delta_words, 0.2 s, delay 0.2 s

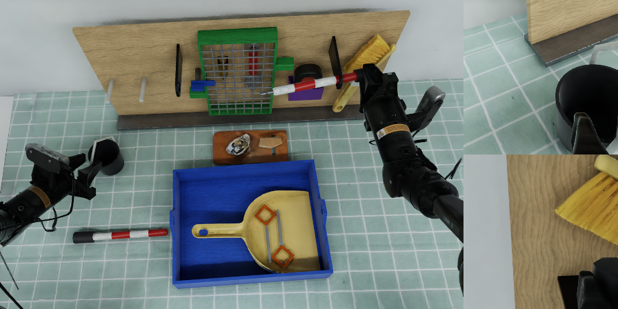R 235 618 471, -13 9 99, 1 100 -8, 24. L -344 776 373, 40 50 77, 89 0 -46, 36. Camera 858, -4 89 45, 100 4 0

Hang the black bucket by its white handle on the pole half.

R tipaway 0 close 24 L right 0 tipaway 0 close 36
